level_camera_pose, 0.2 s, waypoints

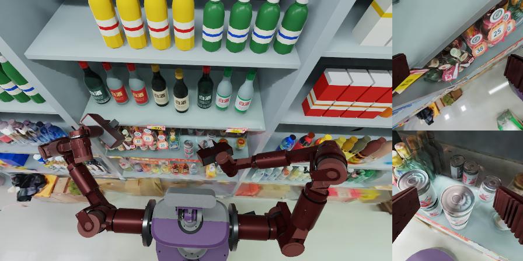R 61 995 531, -31 59 74, 92 0 38, 72. L -371 813 512, 2 82 57, 75 37 -56, 92. Camera 1194, 0 85 53, 100 -1 0
R515749383469559574592500538072 L407703378502582557575537444092

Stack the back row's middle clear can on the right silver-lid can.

done
